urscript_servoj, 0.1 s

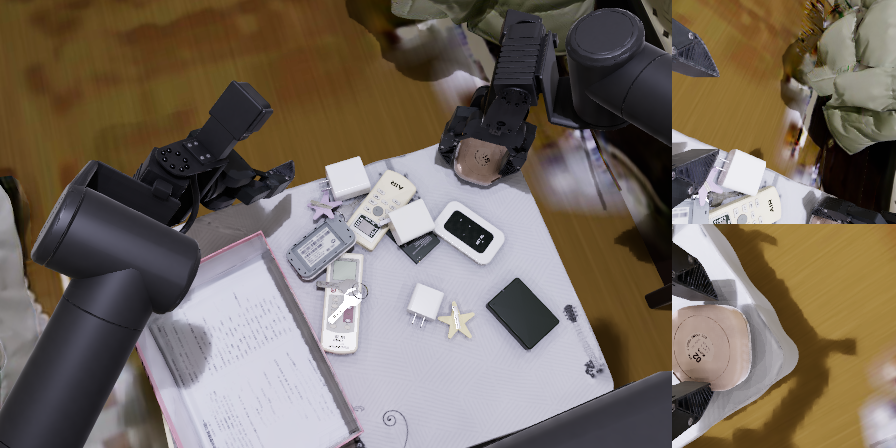R joints -50 -37 66 -58 -142 36 -64, 454 -256 18, -6 4 -100, -54 -84 0, 71. L joints -30 28 -44 -101 5 54 -33, 517 41 125, 40 -52 -75, -87 -47 -13, 67. Camera 159 55 905, 29 -9 -95, -29 -96 0
servoj([-0.8773, -0.6446, 1.1595, -1.0165, -2.4768, 0.6226, -1.1252]) # right
rq_move(86) # right
servoj([-0.5309, 0.4941, -0.7618, -1.7654, 0.0883, 0.9372, -0.5789]) # left
rq_move(97) # left

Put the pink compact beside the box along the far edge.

servoj([-0.8764, -0.6379, 1.1647, -1.0037, -2.4702, 0.6247, -1.1144]) # right
rq_move(56) # right
servoj([-0.6065, 0.4696, -0.8526, -1.6910, 0.0599, 0.9191, -0.6442]) # left
